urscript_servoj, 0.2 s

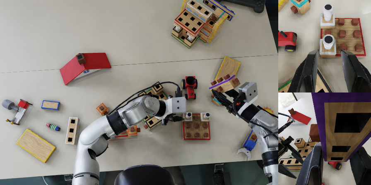R joints 7 -88 -1 4 91 10 40, 316 -256 174, 77 58 -27, 53 -81 -25, 31. L joints -72 13 -58 17 -35 42 -40, 268 -148 77, -6 -75 -66, -100 8 0, 30. Camera 69 12 950, 31 -2 -95, -8 -100 0
servoj([0.1145, -1.5383, -0.0244, 0.0698, 1.5801, 0.1740, 0.6984]) # right
rq_move(159) # right
servoj([-1.2594, 0.2306, -1.0049, 0.2938, -0.6101, 0.7309, -0.6907]) # left
rq_move(163) # left

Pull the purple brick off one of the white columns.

rq_move(201) # right
servoj([-1.2601, 0.2399, -0.9977, 0.2815, -0.6171, 0.7402, -0.6879]) # left
rq_move(160) # left
